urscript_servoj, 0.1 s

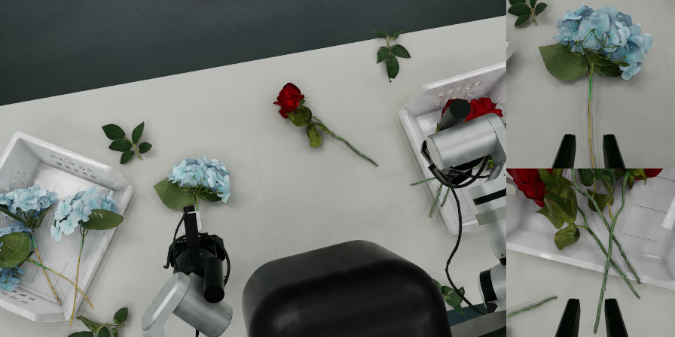R joints -25 -43 -4 -89 -29 92 -14, 341 -437 140, 7 -20 -98, -94 -33 0, 21. L joints -14 27 -39 -114 -11 66 42, 307 126 103, 58 -5 -81, -10 -100 -1, 24. Camera 138 42 1158, 28 -7 -96, -24 -97 0
servoj([-0.4357, -0.7476, -0.0635, -1.5619, -0.5059, 1.5978, -0.2495]) # right
rq_move(192) # right
servoj([-0.2382, 0.4784, -0.6779, -1.9978, -0.1998, 1.1442, 0.7265]) # left
rq_move(184) # left

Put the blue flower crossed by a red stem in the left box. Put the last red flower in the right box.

servoj([-0.4351, -0.7771, 0.0313, -1.6431, -0.5050, 1.5336, -0.4305]) # right
rq_move(189) # right
rq_move(183) # left
